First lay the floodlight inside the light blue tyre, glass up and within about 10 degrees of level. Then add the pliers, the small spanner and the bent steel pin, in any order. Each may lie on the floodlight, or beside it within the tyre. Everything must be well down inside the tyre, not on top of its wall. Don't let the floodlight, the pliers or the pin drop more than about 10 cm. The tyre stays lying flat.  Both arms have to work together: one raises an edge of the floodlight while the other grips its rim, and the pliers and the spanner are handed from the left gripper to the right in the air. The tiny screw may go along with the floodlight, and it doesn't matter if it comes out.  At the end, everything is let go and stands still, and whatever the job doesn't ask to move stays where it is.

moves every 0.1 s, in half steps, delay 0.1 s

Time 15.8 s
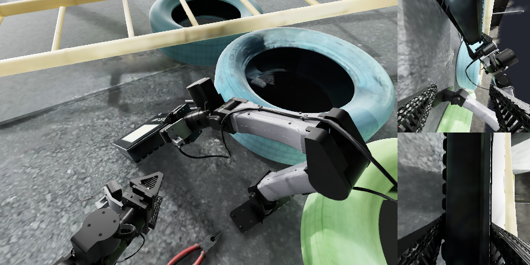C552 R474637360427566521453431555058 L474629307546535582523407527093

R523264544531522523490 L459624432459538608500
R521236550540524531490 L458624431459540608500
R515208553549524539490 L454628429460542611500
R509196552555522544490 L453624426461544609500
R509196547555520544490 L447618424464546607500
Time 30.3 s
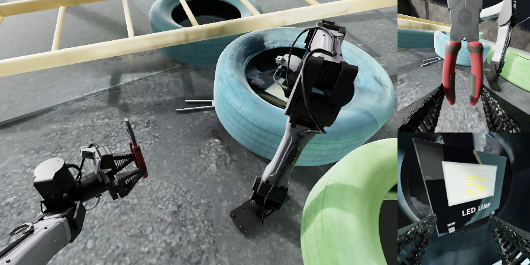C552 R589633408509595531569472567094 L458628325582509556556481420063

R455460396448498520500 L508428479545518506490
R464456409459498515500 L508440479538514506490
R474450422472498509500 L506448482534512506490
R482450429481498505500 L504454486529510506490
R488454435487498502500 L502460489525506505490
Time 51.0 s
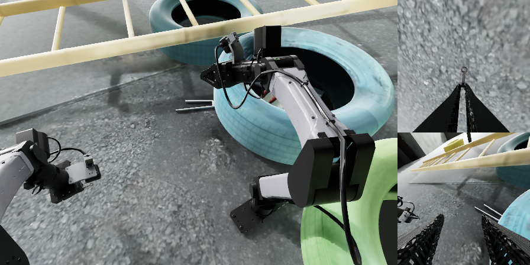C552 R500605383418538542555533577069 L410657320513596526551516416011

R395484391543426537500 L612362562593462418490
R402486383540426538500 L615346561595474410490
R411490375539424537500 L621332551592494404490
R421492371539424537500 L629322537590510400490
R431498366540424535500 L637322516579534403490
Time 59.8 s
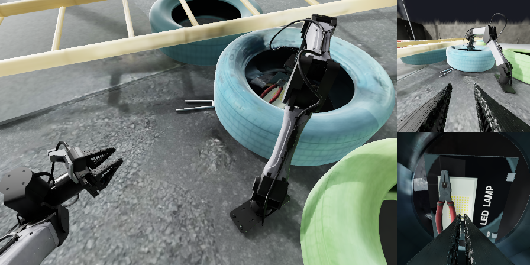C552 R593647422506599515578505437009 L446618325577500564564499423042

R499580471484506504492
R497554473486506503491
R502526480492506502491
R504516486495506501491
R503514483493506500492
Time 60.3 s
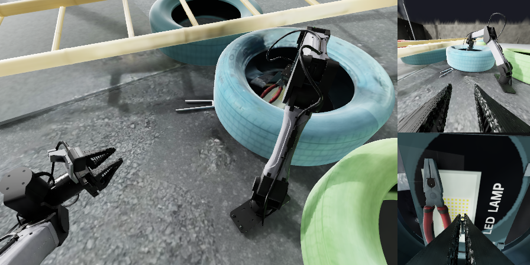C552 R592655420504599511577504437009 L446618325577500564564499423042

R501516482493506500491
R502516480492506502492
R501514482493506500492
R503506488496506500491
R504504489
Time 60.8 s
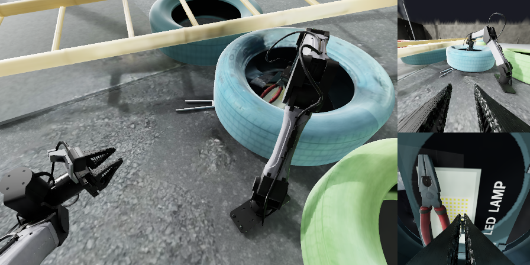C552 R592657419504600509577503436009 L446618325577500564564499423042

R504498493
R503496495
R502496497
R501496498
R502494501
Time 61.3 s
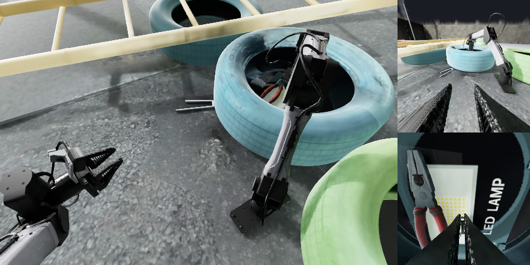C552 R593658418504600507575502434009 L446618325577500564564499423042

R499494502
R501492503
R501494503
R501494503
R501494503
R497494493499498502516
R491496483493498503516
R490472478492498505513
R488448474490498506500
R488408477497496501500
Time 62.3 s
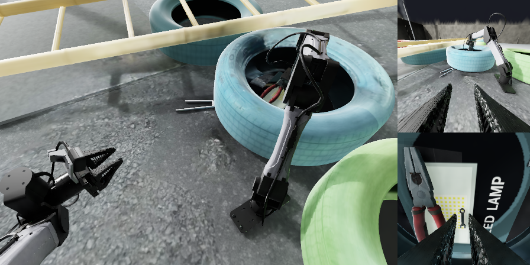C552 R592656417503600506575501434024 L446618325577500564564499423042

R487382478505494499500
R465372477514478492500
R445352479523462485500
R412338483530442481500
R385344483530428476500
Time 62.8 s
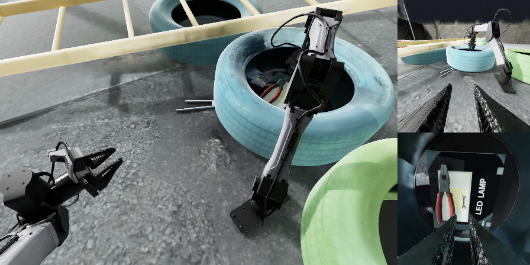C552 R589630416510597522581505442024 L446618325577500564564499423042

R359370486526414476500
R355390490523408474500
R347424502516400472510
R338448511515394471510
R326484515507388472505
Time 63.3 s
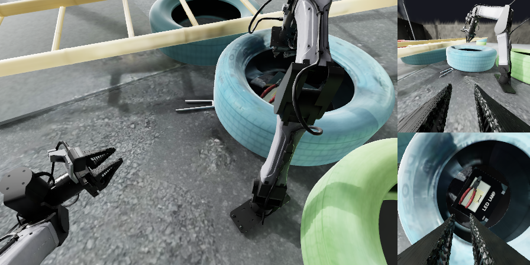C552 R561606414507590542600495494033 L446618325577500564564499423042

R322504518506386471500
R323512516507386472500
R322512513508386475500
R329514510510390476500
R332516509509394477500
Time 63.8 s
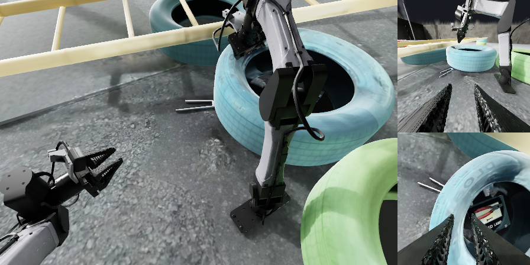C552 R528607413493590542579479558033 L446619325577500564564499423042

R356538519505408480500
R379560528501420479500
R412604531489428475500
R428636534482432471500
R437668528473434468500
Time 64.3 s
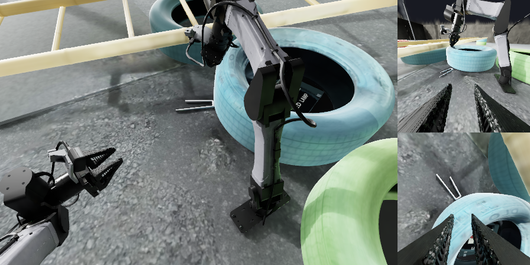C552 R508618415489593534539473588033 L446619325577500564564499423042

R441690516465432465500
R447686508463438469500
R453672500465442472500
R461626500476458481500
R465586505486470489500
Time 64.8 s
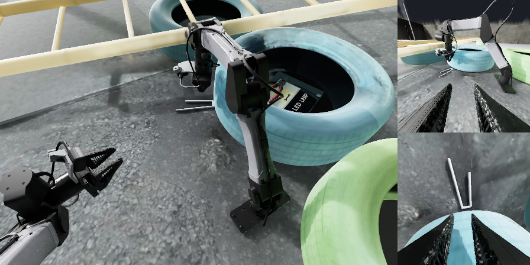C552 R501651416500600508505492600033 L446619325577500564564499423042

R470544508493480496500
R474526508498486499500
R479522499496488500500
R481524496494490499500
R481524496494490499500
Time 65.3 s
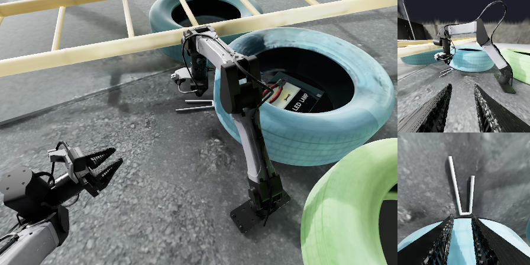C552 R500654418501600509501491600033 L446619325577500564564499423042

R480524495494490499500
R485526491494492499500
R489520491494494499500
R497508493
R502504497
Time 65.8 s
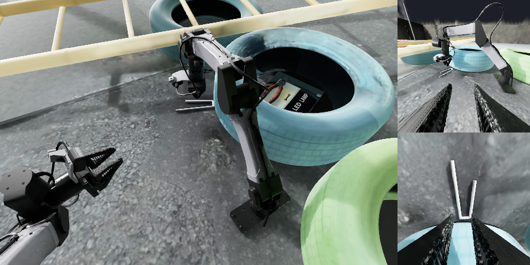C552 R497656418501600508496493600033 L446619325577500564564499423042

R502502497
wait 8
R498522511505500503500
R493542524512498507500
R497562517512496507500
R495556516514496508500
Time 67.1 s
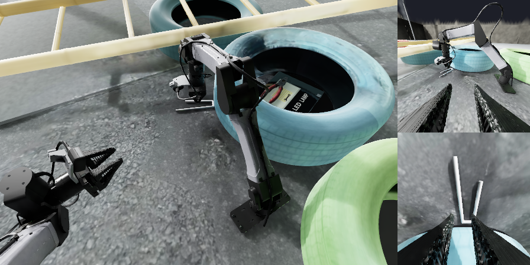C552 R498666416503600503495497600033 L446619325577500564564499423042

R493530516515496509500
R489502522517498510500
R487488525517498510500
R488492523515498509500
R491500515512498507500
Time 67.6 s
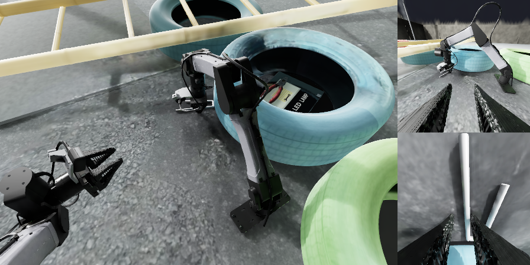C552 R499674413504600502494498600033 L446619325577500564564499423042

R494508510509498505500
R494508510507498504500
R496508511507500504500
R496508511507500504500
R496508511507500504500
R496508511507500504500
R496508511507500504500
R496508511507500504500
R496508511507500504500
R496508511507500504500
R496508511507500504500
R496508511507500504500
R496508511507500504500
R496508511507500504500
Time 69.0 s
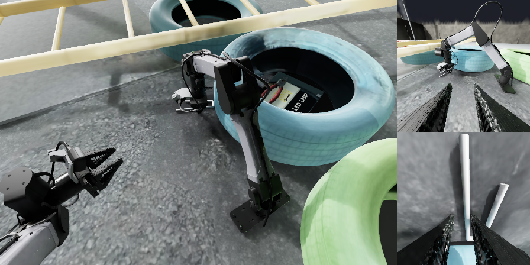C552 R499674413504600503494497600033 L446619325577500564564499423042

R500508504502500504466
R502510497499502502466
R490494489496502500487
R477480480494504499492
R470454480492506498492
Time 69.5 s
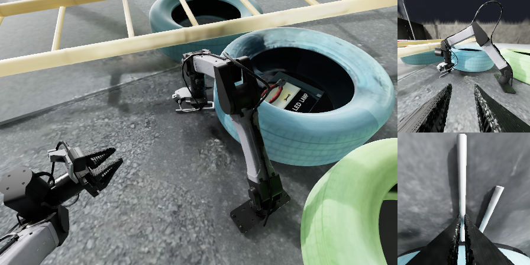C552 R499674413503600503494497600009 L446619325577500564564499423042

R458430480492504498492
R451402489501508503492
R454388491506512506492
R464366479512524514492
R471344471518534525492
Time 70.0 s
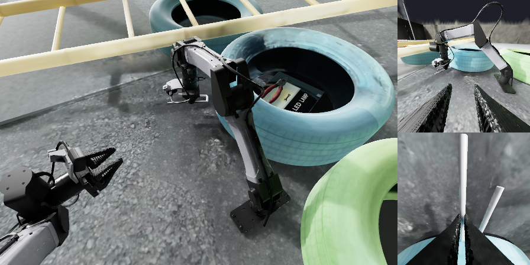C552 R490660413502600505497495600009 L446619325577500564564499423042

R480318451521540531492
R482278440529542538492
R486268434531542542492
R489282428528540542492
R504324446523542539492
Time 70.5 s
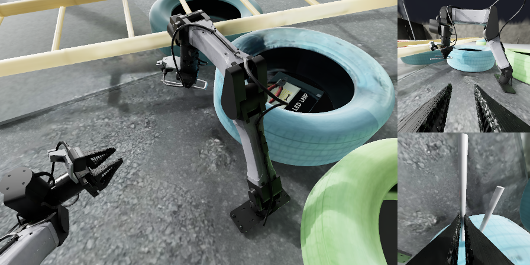C552 R488628405488597520521483596009 L446619325577500564564499423042

R514356469522546537492
R551386500522562534492
R584402522522576534492
R633416535518596532492
R665428547517610531492
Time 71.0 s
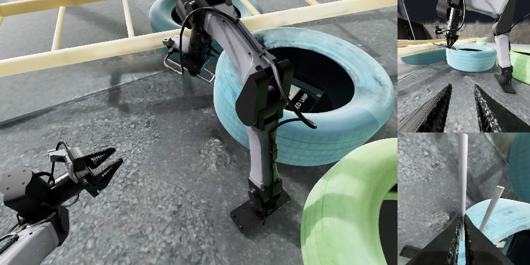C552 R500614401486595527556485581009 L446619325577500564564499423042

R673434549518614529492
R672438544519614527492
R671438534521614524492
R673438526523614523492
R676440516523612520492
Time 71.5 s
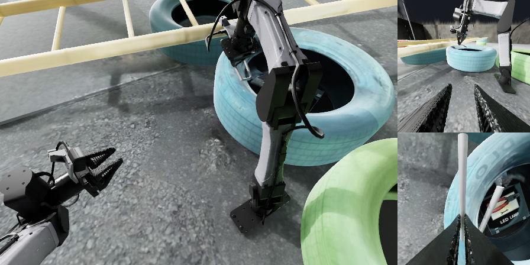C552 R532612409496595532595494530009 L446619325577500564564499423042

R679440511522608518492
R673464507516592512492
R667494509508578507492
R652552502488558505492
R641588498477542503492
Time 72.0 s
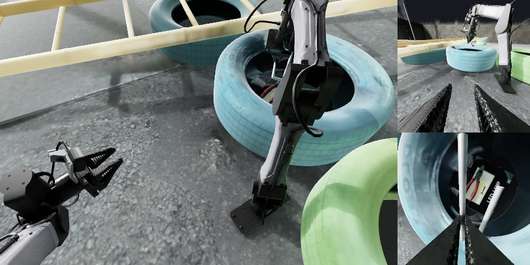C552 R570613409508595529594502466009 L446619325577500564564499423042

R627600487470532503492
R618602474466526503492
R593604485465518505492
R571602498466512506492
R549584527481504500492
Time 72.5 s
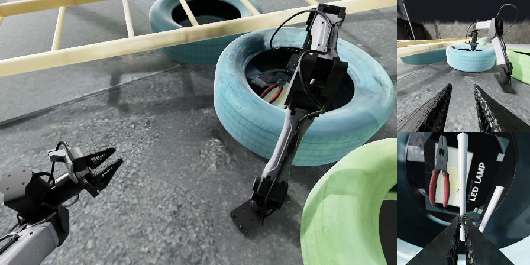C552 R591640406503600501586498449009 L446619325577500564564499423042

R540566542495502497492
R531546537504500493492
R529536533511500490492
R520530514507500492492
R512534495500500496492
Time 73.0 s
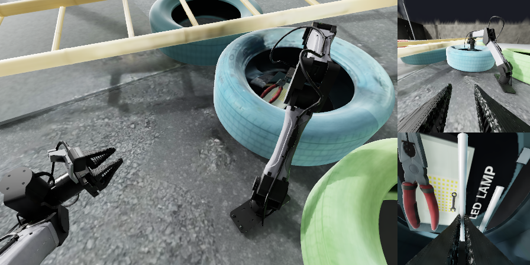C552 R593655411500600494586497449009 L446619325577500564564499423042

R512514495503500495492
R514494504507500492492
R516482507510500492492
R515482506508500491492
R516482507510500492492
